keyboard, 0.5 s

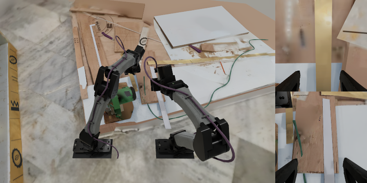R 134 723 472, -10 77 63, 99 0 16, 63. L -32 847 642, -13 94 32, 96 4 27, 53. Camera 903, 2 87 49, 100 -2 0

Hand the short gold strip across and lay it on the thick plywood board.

L> d1 f26 w1 x1
